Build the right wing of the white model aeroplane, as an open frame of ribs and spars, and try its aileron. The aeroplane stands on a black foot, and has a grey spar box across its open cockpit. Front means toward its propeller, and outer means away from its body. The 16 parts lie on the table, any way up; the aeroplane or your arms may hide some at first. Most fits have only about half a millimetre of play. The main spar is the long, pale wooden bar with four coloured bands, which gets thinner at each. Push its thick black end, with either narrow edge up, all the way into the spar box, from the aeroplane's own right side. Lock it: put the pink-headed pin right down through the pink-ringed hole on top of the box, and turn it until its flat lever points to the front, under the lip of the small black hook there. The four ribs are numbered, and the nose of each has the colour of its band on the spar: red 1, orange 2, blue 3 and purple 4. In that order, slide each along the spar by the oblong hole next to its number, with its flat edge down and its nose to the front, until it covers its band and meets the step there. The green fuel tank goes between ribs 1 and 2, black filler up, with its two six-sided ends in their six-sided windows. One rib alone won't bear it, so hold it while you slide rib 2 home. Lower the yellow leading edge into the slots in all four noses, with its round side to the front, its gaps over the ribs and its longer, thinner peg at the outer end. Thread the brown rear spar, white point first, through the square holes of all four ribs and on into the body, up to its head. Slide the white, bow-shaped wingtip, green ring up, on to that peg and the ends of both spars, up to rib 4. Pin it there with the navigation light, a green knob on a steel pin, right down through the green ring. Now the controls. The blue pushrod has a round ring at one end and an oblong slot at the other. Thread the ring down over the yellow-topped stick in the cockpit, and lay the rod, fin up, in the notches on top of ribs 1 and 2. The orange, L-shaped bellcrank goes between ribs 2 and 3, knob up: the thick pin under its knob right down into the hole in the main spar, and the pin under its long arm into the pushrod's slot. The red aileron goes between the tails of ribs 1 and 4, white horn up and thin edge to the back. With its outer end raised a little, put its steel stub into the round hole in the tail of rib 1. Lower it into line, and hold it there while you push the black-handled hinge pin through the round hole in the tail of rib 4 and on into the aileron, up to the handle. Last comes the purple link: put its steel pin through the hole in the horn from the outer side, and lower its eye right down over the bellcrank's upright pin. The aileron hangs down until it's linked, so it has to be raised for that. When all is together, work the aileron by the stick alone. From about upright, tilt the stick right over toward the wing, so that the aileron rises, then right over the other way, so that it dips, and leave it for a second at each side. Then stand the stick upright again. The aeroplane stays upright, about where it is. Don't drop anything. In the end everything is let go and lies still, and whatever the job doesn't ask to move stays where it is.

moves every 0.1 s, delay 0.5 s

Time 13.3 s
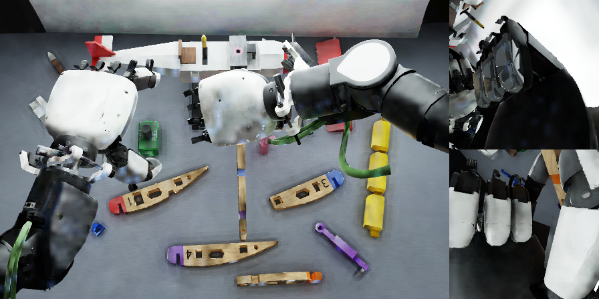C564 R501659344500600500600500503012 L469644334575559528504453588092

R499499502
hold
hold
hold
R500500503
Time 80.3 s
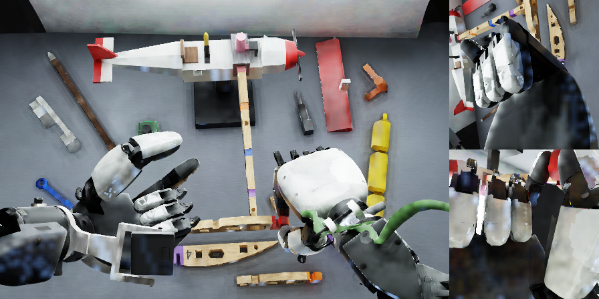C564 R515660305435576494511502401010 L482625313534495594526596495040

R500500503
R501500503
R500500503
R500500503
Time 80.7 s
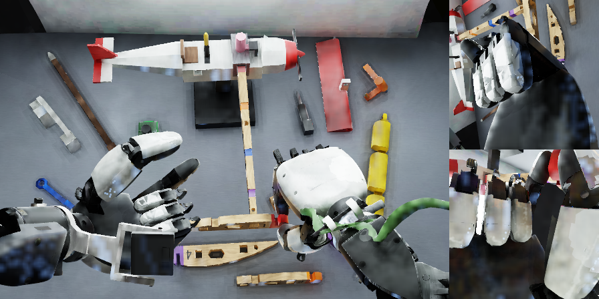C564 R515660305435576494511502401010 L482625313534495594526596495040

hold
hold
hold
hold
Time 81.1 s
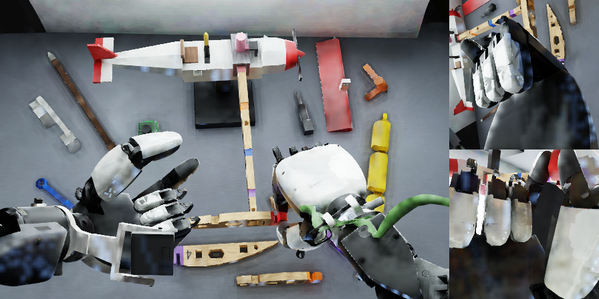C564 R515660306435576494511502401010 L482625313534495594526596495040

R500500506
R500500511500501499494
R500499518
R499499522
R498499522
R499500520
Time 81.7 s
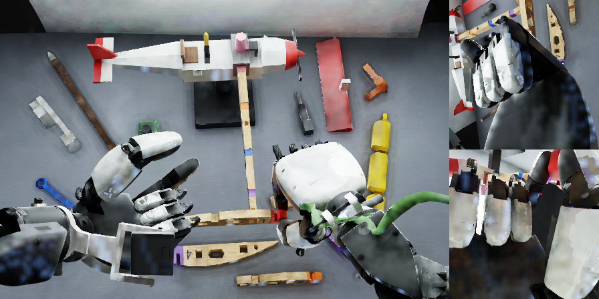C564 R514660307435576494511502401010 L482625313534495594526596495040

R498500523
R498500527
R498499527
R498500524
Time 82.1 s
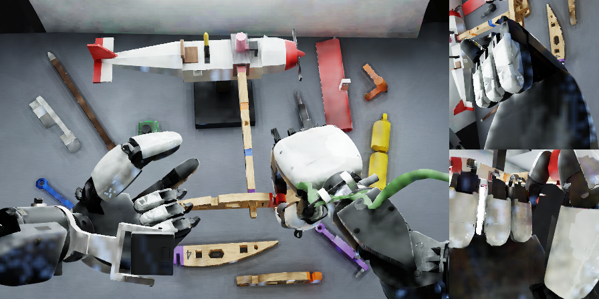C564 R514660314436577495510502401010 L482625313534495594526596495040

R498500518
R498500513
R498500508
R499500505
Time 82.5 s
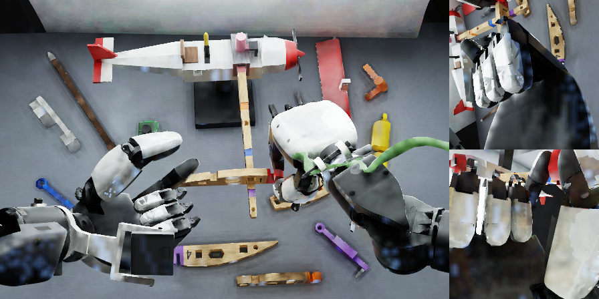C564 R514660323436577495510502401010 L482625313534495594526596495040

R500500503
R500500503
R500501502
R500503501
